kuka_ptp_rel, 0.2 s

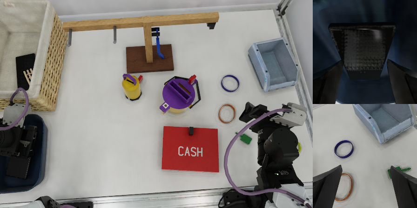R joints 0 48 2 31 17 14, 272 -348 103, 92 -32 -24, -36 -92 -15, 80. L joints 31 88 50 -46 7 44, 207 435 50, 15 -4 -99, -25 -97 0, 74. Camera 68 -4 811, 33 -1 -94, -7 -100 -1

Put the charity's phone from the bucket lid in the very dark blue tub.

L: PTP_REL {A1 0.02, A2 0.12, A3 -0.02, A4 0.18, A5 0.03, A6 0.00}
L: GRIP(80.4)
